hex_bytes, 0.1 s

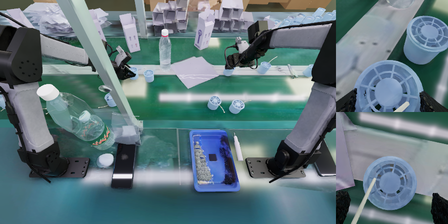R 357 486 589, -9 88 47, 98 0 19, 80. L -195 511 566, 72 61 34, 46 -5 -89, 50. Camera 556, 0 85 52, 100 0 0

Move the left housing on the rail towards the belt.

7F380685F7FC7F27FF2567EA9507E779E80085CE82
